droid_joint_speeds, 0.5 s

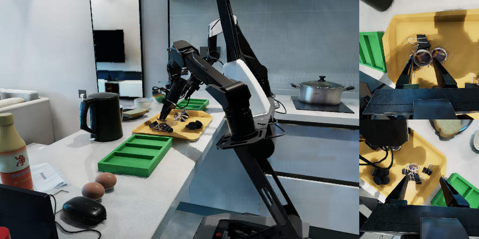R joints 29 107 -35 -36 0 -13, 342 -133 121, 48 38 -79, 62 -79 0, 72. L joints -46 148 -119 56 44 -55, 370 78 53, 30 42 -86, 18 -91 -38, 44. Camera -152 1132 389, 37 -89 -28, -92 -38 0

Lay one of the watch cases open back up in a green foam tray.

[0.00, 0.00, 0.00, 0.00, 0.00, 0.00, 0.30, 0.00, -0.02, 0.00, 0.02, 0.00, 0.00, 0.67]
